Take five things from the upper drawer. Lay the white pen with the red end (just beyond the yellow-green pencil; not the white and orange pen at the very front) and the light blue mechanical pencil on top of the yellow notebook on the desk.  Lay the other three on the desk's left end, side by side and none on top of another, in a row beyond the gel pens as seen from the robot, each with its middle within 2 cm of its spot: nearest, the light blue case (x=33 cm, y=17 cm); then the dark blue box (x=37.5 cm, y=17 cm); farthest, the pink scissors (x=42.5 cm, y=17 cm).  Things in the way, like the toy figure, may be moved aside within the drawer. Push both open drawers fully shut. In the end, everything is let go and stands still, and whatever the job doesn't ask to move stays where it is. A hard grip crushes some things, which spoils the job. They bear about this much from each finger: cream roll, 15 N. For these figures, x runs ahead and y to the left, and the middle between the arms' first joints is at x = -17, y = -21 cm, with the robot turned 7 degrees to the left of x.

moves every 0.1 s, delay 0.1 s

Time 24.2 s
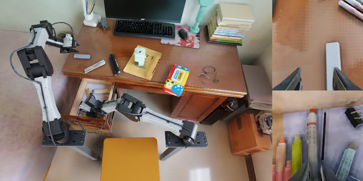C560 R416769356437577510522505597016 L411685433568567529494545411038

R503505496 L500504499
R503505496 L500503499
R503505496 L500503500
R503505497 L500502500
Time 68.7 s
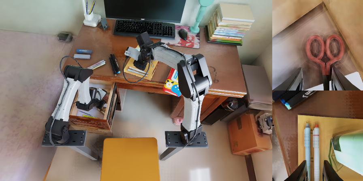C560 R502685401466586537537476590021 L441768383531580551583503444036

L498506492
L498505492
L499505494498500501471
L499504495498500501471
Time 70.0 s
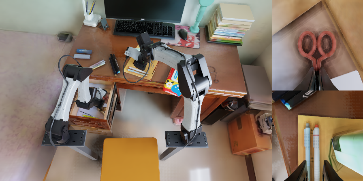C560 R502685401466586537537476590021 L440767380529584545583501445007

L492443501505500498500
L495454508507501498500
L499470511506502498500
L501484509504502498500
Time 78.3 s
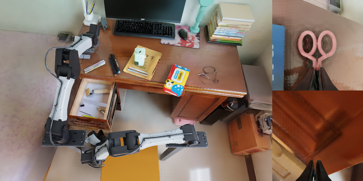C560 R444758322487536593579447531005 L411701458448566555515444581007

L500502500
L500502499
hold
hold
L500502499
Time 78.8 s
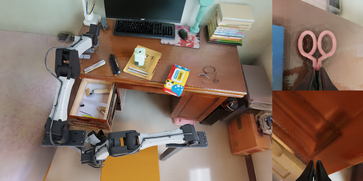C560 R445758322487536593579447531005 L411700458448565555514443581007

L500502499
L500502499
L500502499
L501502499
L501502499
L501502499
L501502499
L501502499
L501502499
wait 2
R500500509 L501500499499500500510
R501500519 L501499499499500500510
R503497524 L500498499499500500507
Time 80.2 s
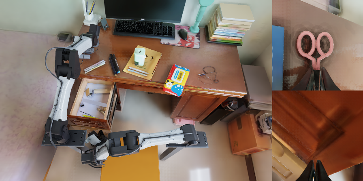C560 R445761323485536592580449532005 L411701458448566555514444581016

R501491527500501496500 L501497500
R495484525 L501487503502500499500
R489481522 L502476507505500499500
R491481530 L502464509507500498500
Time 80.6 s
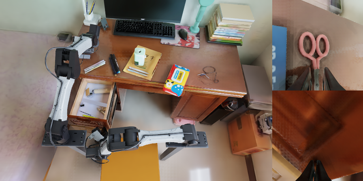C560 R448763329486538592578447534005 L411701458448566554514444582017

R496482540 L502453510509500498500
R500482550503503499500 L502442507509500498500
R502482556503504498500 L501434504508500498500
R503482557503504497500 L501428496508500497500
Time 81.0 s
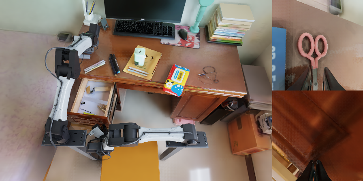C560 R447763337483538591579450536005 L411699456448567552515447583017

R503482555503504496500 L501424492508501495500
R503482554503503497500 L499436480505501494500
R503482553503503497500 L498456472501502493500
R503482556503503498500 L497475464497502492490
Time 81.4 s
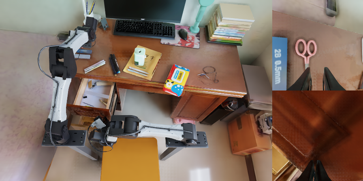C560 R449763349483538591578449536005 L410685451451569554514445583017

R503482559503504498500 L498484461495502491490
R504483562503504498500 L499484460496503491500
R505484552503504499500 L500479471499502492500
R505485553503504499500 L501479472500502492500
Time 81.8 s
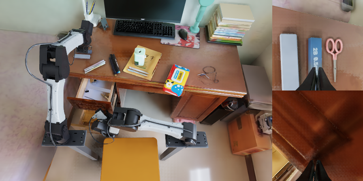C560 R450762363484539591578448536004 L409688437457578546512455588004

R506487554503504499500 L500482469499502492500
R506488559503504500500 L500486463497503491500
R505488553503505501500 L500484474499502492500
R506489552503505502500 L501484477500502493500
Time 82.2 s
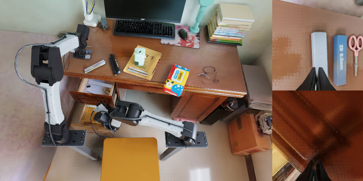C560 R451762374484540590576447537004 L407690425463584540511461591004

R506489551503505502500 L501488474499502494500
R506491555503504502500 L501493467498503493500
R507491561503504502500 L500494465498503493500
R508491564502504502500 L500495465498503493500
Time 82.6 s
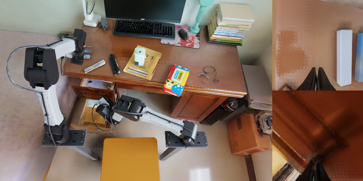C560 R452761385485539591577447536004 L406694413468588534510468594004

R507491553502503502500 L501491477500503494500
R506491546502503502500 L501494477500504494500
R506492542502503501500 L501498474499504494500
R505492542502503502500 L501502468498504494500
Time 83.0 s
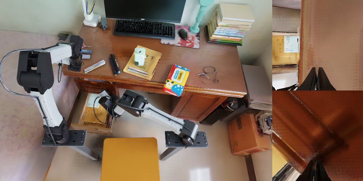C560 R454761396485539591577447535004 L406698402473592528509474596004

R505492537502503502500 L502497478500503495500
R506492536502503502500 L502499479500503495500
R506492536502503502500 L501502477500503494500
R506492538502503502500 L500507471499504494500
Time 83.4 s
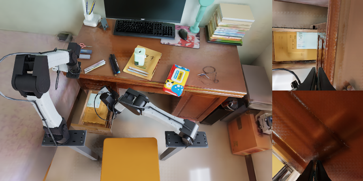C560 R454761403486539591577446535004 L405703391477595522510479597004

R506492535502502502500 L501503479500503495500
R506492528502502503500 L502502483501504495500
R506492522502503503500 L502502484501503495500
R507492521502503503500 L501507476500503495500
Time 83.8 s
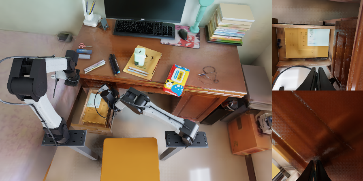C560 R454761406485539591576446536004 L404709382482597518510484598004

R507491522502504503500 L502510473499504495500
R507491521502504503500 L502512471499504495500
R507491521502504503500 L502506482500503496500
R508491521502504503500 L501507482500503495500
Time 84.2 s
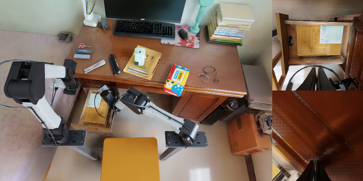C560 R454761406485539591576446536004 L404716370486598511511490599004

R508491521502504503500 L501509482500503495500
R508491521502504503500 L500514474499504495500
R508491521502504503500 L502509482500504496500
R508491521502504503500 L501511483500503496500
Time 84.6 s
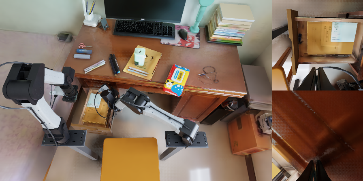C560 R454761406485539591576446536004 L403723360490599506512495599004

R508491521502504503500 L501514484501503495500
R508491521502504503500 L500521477499503495500
R508491521502504503500 L501517481498503496500
R508491521502504503500 L501520480497504496500
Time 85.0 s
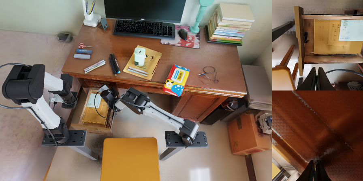C560 R454761406485539591576446536004 L402730352493600505513496599004

R508491521502504503500 L500523482498503496500
R508491521502504503500 L500529476497503496500
R508491521502504503500 L501522481497503497500
R508491521502504503500 L501520484498503497500
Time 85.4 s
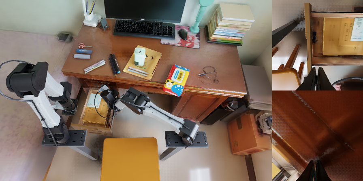C560 R454761406485539591576446536004 L401739344496600501514499599004

R508491521502504503500 L500522488500503497500
R508491521502504503500 L499529484498503497500
R508491521502504503500 L499533480497503497500
R508491521502504503500 L499535481498503497500
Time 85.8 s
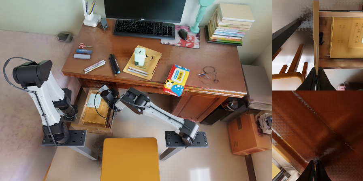C560 R454761406485539591576446536004 L400749339497600501514499599004

R508491521502504503500 L500525486498503498500
R508491521502504503500 L500526488499503498500
R508491521502504503500 L498531493501503498500
R508491521502504503500 L497538489499502498500
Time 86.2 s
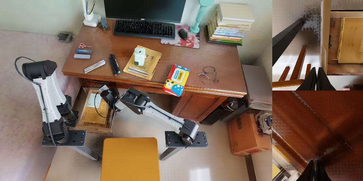C560 R454761406485539591576446536004 L399759334498600500515500599004

R508491521502504503500 L498529494500503498500
R508491521502504503500 L498530501502503499500
R508491521502504503500 L497534504503503499500
R508491521502504503500 L497540502
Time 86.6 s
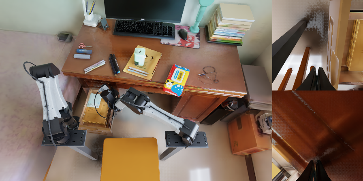C560 R454761406485539591576446536004 L399770330499600498515502599004

R508491521502504503500 L497531502
R508491521502504503500 L497527506502502500500
R508491521502504503500 L497524510503502500500
R508491521502504503500 L497523511503502500500
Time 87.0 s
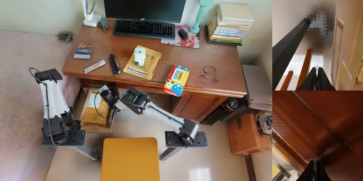C560 R454761406485539591576446536004 L398780327500600497516503599004

R508491521502504503500 L498516510503501500500
R508491521502504503500 L498513511504501500500
R508491521502504503500 L498513511504501500500
R508491521502504503500 L498513511503501500500
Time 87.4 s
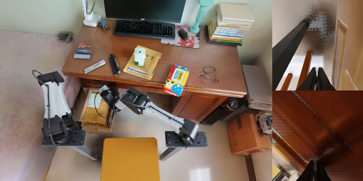C560 R454761406485539591576446536004 L398785327499600497516503599004

R508491521502504503500 L498512511
R508491521502504503500 L498511512503501500500
R508491521502504503500 L498511510
R508491521502504503500 L498511509
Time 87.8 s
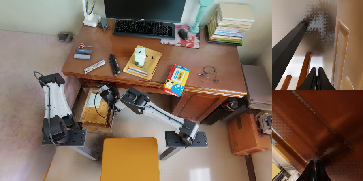C560 R454761406485539591576446536004 L398788327499600497516503599004

R508491521502504503500 L498509510
R508491521502504503500 L498506510
R508491521502504503500 L498503511
R508491521502504503500 L498503510
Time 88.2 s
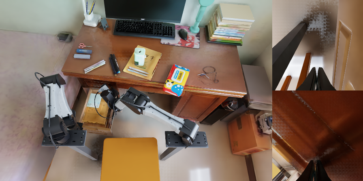C560 R454761406485539591576446536004 L398790327499600497516503599004

R508491521502504503500 L498503510
R508491521502504503500 L498503510
R508491521502504503500 L499502508
R508491521502504503500 L500501505
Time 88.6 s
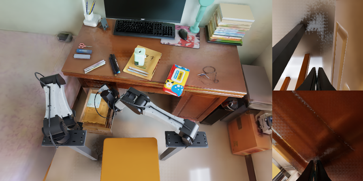C560 R454761406485539591576446536004 L398790329499600499517501599004

R508491521502504503500 L500500503
R508491521502504503500
R508491521502504503500
R508491521502504503500
R506491510502504503500 L500499509502500500500
R505491499502504503500 L501499517503500500500
R505491488502504503500 L502499524505500500500
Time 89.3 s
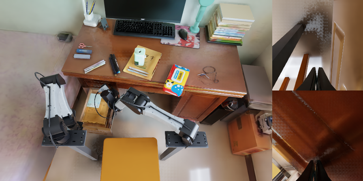C560 R455762406485539591577446535004 L398791330499600500517500599004

R502491478501504502500 L502498529506499499500
R495480475501503504500 L502498531506498499500
R486469472502502507500 L502497531506498499500
R487462473501502510540 L503497536511498499500
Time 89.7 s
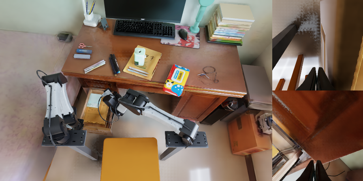C560 R460766396489542590574443536004 L399791336501600503518497598004

R493462475500502510540 L503497544516498499500
R501464478498503510525 L504497554521499498500
R505466479497503510506 L505497560523500497500
R506466480497503510500 L506498561523500496500
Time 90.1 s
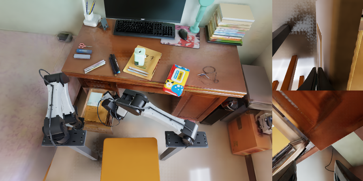C560 R463760387488545588576446538049 L400791343501599514517487598003

R505465480497502510500 L506498561521500496500
R504466479496501511500 L506498560519500497500
R504467479495501511500 L506498558518500497500
R503468478495500511500 L506497558518500497500
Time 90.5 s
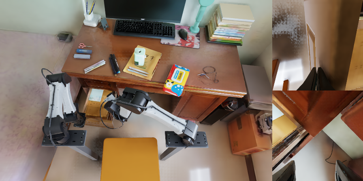C560 R470754379488549586578450539049 L401791355503596527516472595003

R502470477494500511500 L507496559517500497500
R503471476494500511500 L507496560517500497500
R503472476494500511500 L507495561516500497500
R498478484495500509500 L507494561516499497500
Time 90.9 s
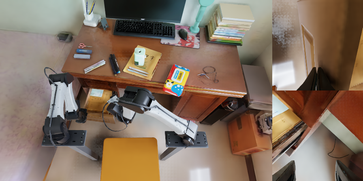C560 R476748371486554583580456541049 L403792366504593537516462591003

R492484492497500508500 L507494560516499497500
R489488497499500507500 L507493559516499497500
R490490498499500505500 L507493558515500497500
R489489498499500505500 L507493556514500498500
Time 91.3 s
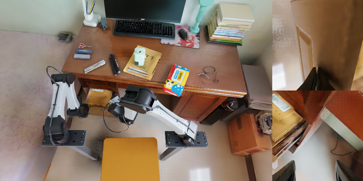C560 R476746369486555582581459542049 L404792379506588547515453587003

R489489498500499505500 L507493556514500498500
R489489499500499505500 L507493556514499498500
R493493500500500503500 L507493555514499498500
R497497500 L507492555514499498500
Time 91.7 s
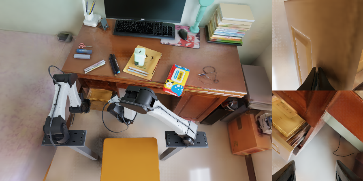C560 R474744369483555582582462542049 L406793391507583555514444582003

L507492554514500498500
L506492542511500498500
L506492539510500498500
L506492536508499498500
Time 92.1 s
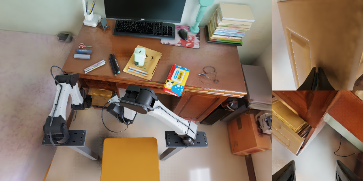C560 R474744369483555582583463542049 L407793401508578562514438577003

L506493536507499499500
L506492530507500499500
R499499501 L506491529507500499500
L506491527507500499500
